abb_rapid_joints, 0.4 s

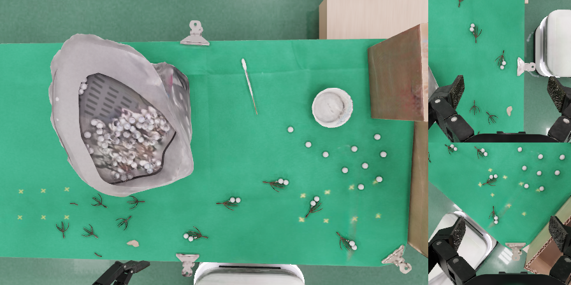R joints -69 20 111 79 -70 -91 66, 362 -272 300, 16 46 -87, 60 -75 -29, 99. L joints 55 -19 -85 -78 60 91 -9, 285 281 291, -1 -45 -89, -100 -2 2, 99. Camera 625 126 889, -10 6 -99, 2 -100 -6
T_ROB_R: MoveAbsJ [-69.1,19.6,110.5,78.9,-70.1,-90.8,66.4], vmax, fine, tool0;
T_ROB_R: g_MoveTo 99.2;
T_ROB_L: MoveAbsJ [55.0,-19.0,-85.0,-77.9,59.8,91.4,-8.7], vmax, fine, tool0;
T_ROB_L: g_MoveTo 99.2;

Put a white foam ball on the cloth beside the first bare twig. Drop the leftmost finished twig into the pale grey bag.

T_ROB_L: MoveAbsJ [57.0,-19.9,-86.9,-78.5,60.3,91.5,-9.2], vmax, fine, tool0;
T_ROB_L: g_MoveTo 98.2;
